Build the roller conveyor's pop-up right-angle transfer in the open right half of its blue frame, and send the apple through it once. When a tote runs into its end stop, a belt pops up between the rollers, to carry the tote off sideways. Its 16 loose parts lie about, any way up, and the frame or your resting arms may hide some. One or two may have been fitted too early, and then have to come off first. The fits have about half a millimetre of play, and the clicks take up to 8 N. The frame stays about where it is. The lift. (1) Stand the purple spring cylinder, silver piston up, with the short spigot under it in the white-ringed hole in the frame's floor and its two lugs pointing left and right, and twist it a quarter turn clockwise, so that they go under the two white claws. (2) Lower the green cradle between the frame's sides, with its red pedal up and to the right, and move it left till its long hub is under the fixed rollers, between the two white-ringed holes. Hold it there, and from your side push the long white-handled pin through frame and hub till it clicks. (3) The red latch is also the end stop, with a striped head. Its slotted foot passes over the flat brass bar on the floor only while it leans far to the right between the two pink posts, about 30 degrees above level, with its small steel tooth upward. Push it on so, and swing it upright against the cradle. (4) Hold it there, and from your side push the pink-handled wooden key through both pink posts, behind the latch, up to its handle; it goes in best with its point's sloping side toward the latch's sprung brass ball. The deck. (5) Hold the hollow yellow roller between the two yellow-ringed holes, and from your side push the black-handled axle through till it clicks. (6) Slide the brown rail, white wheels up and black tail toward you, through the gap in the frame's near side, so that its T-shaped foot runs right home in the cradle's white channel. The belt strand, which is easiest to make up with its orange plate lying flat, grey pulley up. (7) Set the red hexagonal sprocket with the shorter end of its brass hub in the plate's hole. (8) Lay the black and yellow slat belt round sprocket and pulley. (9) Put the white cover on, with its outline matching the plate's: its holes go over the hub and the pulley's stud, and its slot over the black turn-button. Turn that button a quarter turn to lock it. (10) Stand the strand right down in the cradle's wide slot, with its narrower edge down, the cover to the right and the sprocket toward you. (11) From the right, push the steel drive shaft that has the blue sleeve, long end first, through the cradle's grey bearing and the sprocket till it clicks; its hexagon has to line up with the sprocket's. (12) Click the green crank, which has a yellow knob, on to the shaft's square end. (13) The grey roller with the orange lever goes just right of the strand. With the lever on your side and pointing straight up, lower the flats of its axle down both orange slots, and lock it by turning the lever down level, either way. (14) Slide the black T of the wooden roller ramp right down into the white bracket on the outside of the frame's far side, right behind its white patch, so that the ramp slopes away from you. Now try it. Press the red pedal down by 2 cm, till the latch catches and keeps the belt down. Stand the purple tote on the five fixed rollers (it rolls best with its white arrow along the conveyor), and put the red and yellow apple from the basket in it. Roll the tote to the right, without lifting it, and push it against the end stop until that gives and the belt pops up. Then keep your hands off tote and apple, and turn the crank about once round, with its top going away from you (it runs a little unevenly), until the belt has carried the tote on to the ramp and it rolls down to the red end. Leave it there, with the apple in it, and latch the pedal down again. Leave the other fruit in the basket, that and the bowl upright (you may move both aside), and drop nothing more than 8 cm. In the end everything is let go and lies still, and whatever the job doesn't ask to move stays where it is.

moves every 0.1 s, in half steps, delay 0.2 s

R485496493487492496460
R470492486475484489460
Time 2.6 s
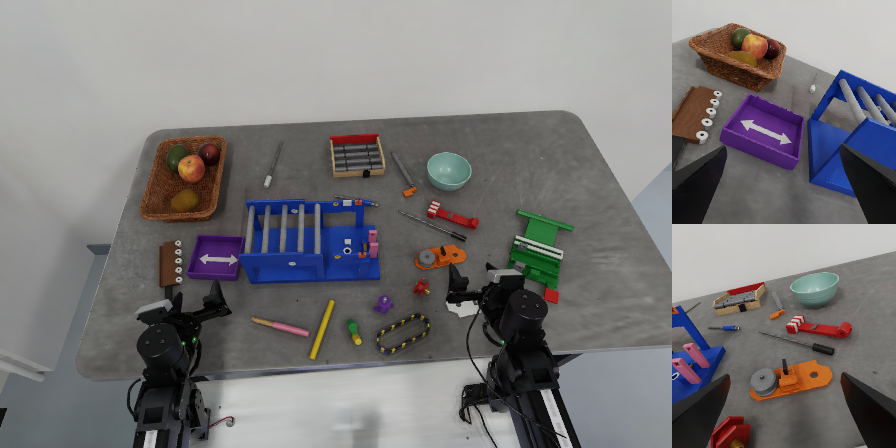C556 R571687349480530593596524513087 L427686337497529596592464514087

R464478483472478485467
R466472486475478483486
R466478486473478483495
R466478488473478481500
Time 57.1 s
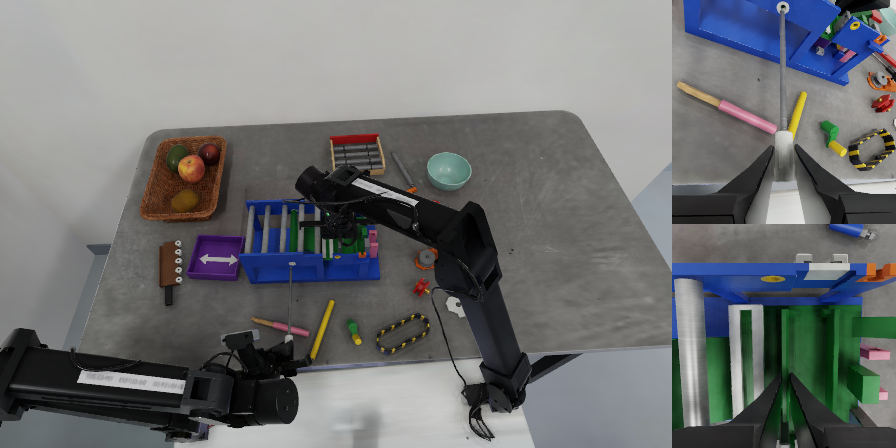C556 R501693371501597525600498504005 L477690308529565570590456504014

L494502499
L494504499
L494504499
L496502499
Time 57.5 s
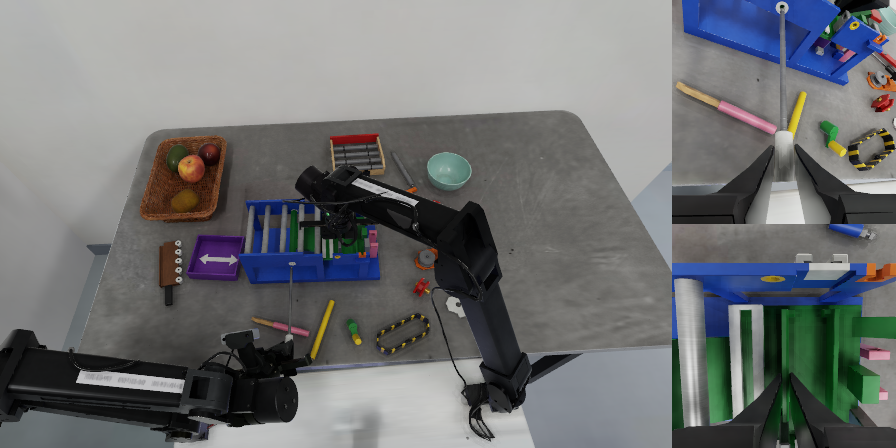C556 R501693371501597525600498504005 L477690308529565570590456503014

hold
hold
hold
hold
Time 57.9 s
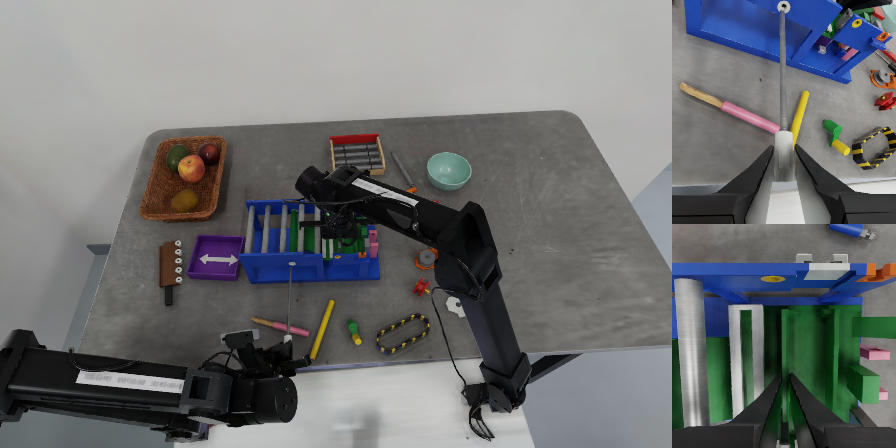C556 R501693371501597525600498504005 L476690308528566570591458503014

L501502504
R500500500500500502496 L504502509
L506504511
L506504511
L505502507
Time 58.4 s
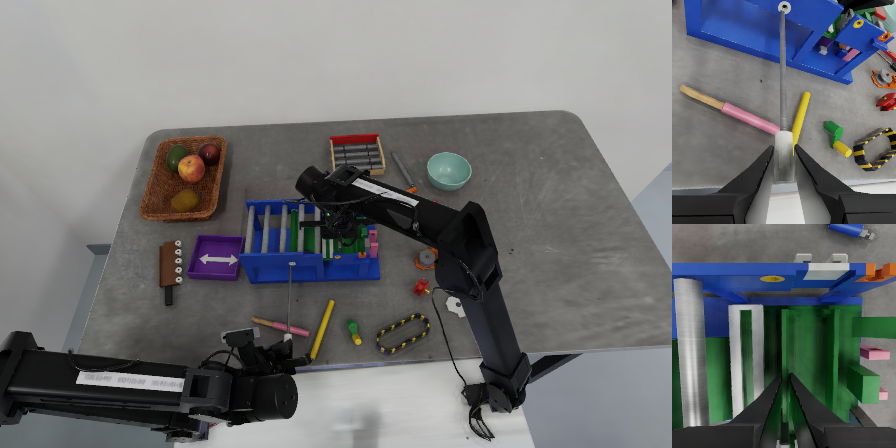C556 R501693371501597525600498504005 L476691309528566570591458503014

L504500503
hold
hold
hold
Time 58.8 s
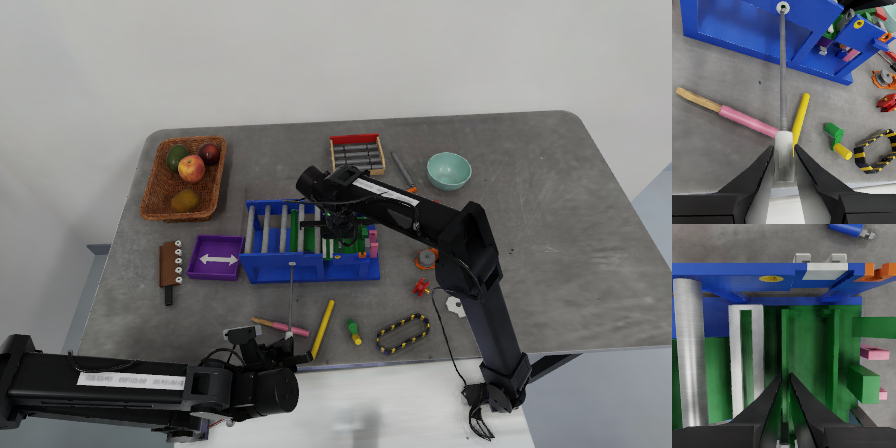C556 R501693371501597525600498504005 L477691310528566570591458503014

hold
hold
hold
hold
hold
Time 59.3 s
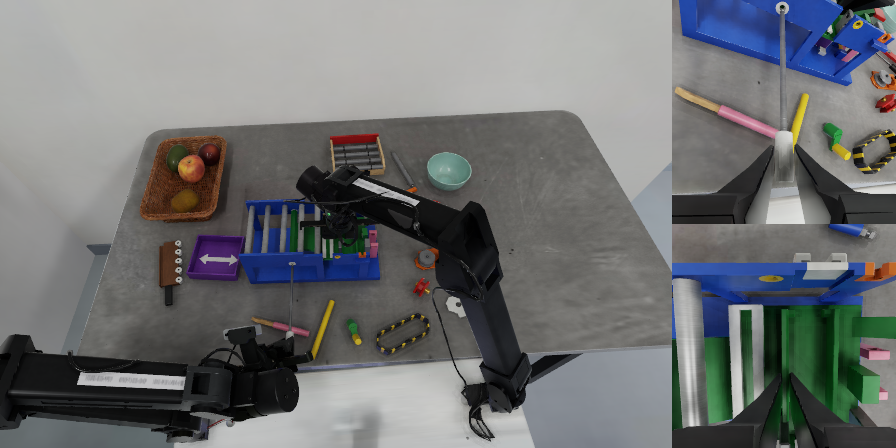C556 R501693371500597525600499504005 L477691310528566570591458503014

hold
L502502500
hold
hold
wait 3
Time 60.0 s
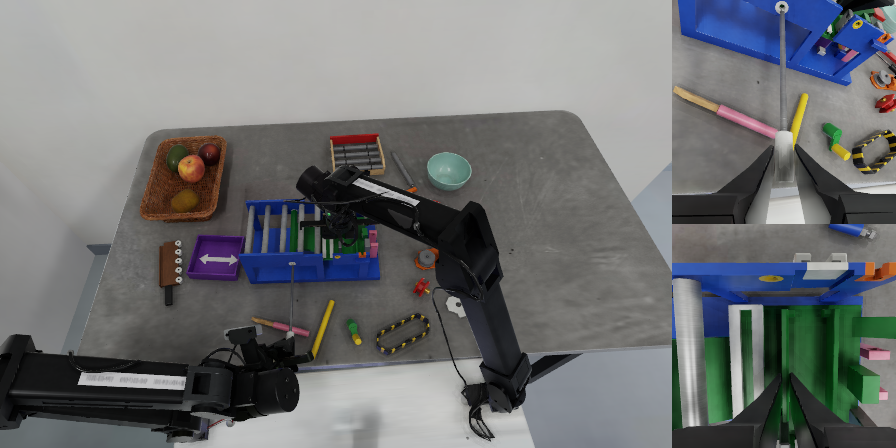C556 R501693371500597525600499504005 L477691310528565570590458503014

L499500506
L500500512
L500500510
L498494514
L500500500500500500490
L500500500500500500490
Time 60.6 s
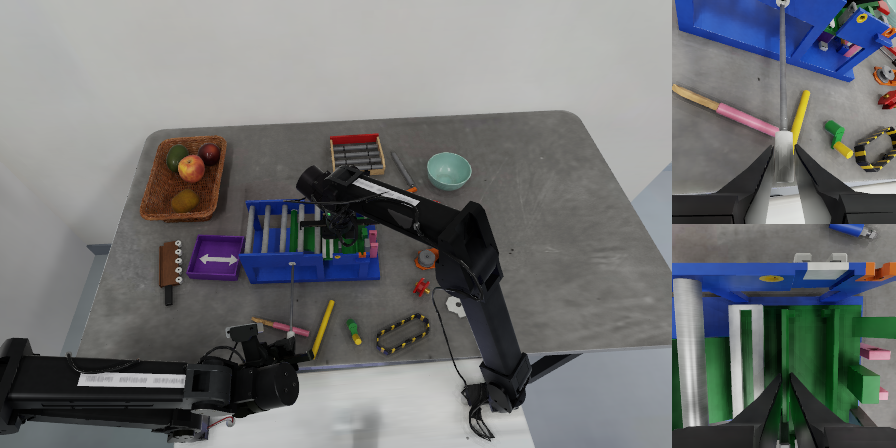C556 R501693371500597525600499504005 L477693310529568568591458503014

hold
hold
hold
L499498506
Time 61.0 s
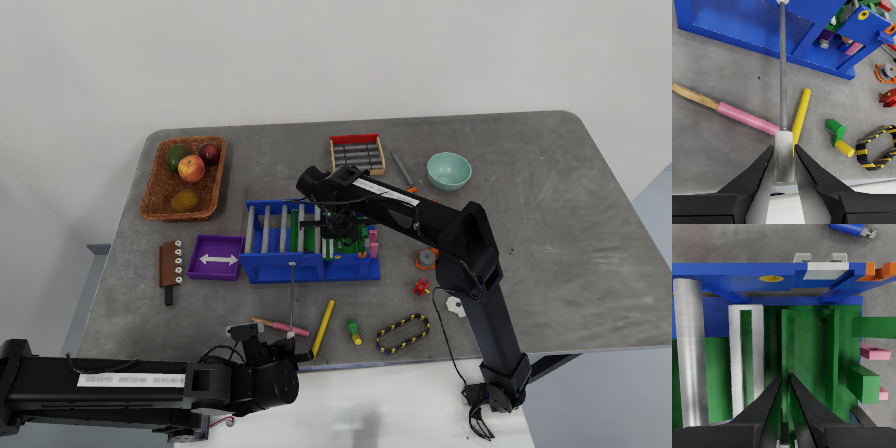C556 R501693371500597525600499504005 L477693310529568567591459502014

L500498510
L500498512
L497496516506496499490
L500500500500500500490
L500500500
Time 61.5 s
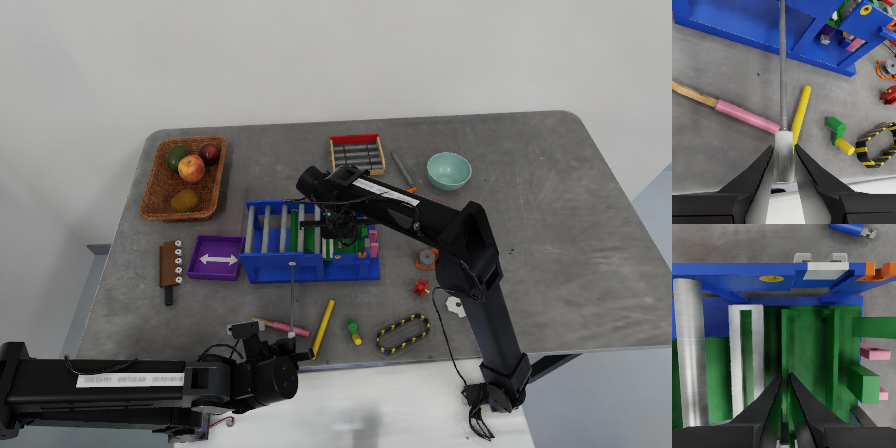C556 R501693371500597525600499504005 L478694310530570565591458502014

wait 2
L498492498504498501490
L498488498506496499490
L496484497508494499490
L496480497511492498490
